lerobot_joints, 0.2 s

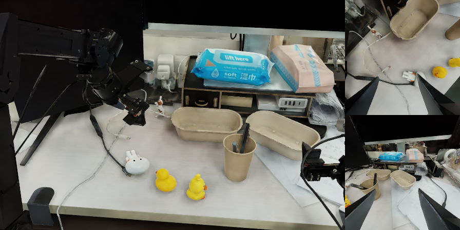R joints 3 2 1 -4 -8 2, 246 -266 154, 97 19 -13, 18 -98 -6, 87. L joints -16 98 75 -38 13 29, 396 151 118, 35 -34 -87, -74 -67 -3, 83. Camera -342 14 610, 83 4 -55, 5 -100 0
{"right_j1.pos": 2.7, "right_j2.pos": 2.3, "right_j3.pos": 1.0, "right_j4.pos": -3.9, "right_j5.pos": -7.5, "right_j6.pos": 2.3, "right_grip.pos": 100, "left_j1.pos": -15.6, "left_j2.pos": 98.5, "left_j3.pos": 74.7, "left_j4.pos": -38.0, "left_j5.pos": 12.7, "left_j6.pos": 28.8, "left_grip.pos": 96}

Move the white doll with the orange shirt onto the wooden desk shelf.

{"right_j1.pos": 2.7, "right_j2.pos": 2.3, "right_j3.pos": 1.0, "right_j4.pos": -4.0, "right_j5.pos": -7.5, "right_j6.pos": 2.3, "right_grip.pos": 100, "left_j1.pos": -17.4, "left_j2.pos": 97.3, "left_j3.pos": 73.5, "left_j4.pos": -40.4, "left_j5.pos": 11.3, "left_j6.pos": 38.1, "left_grip.pos": 98}
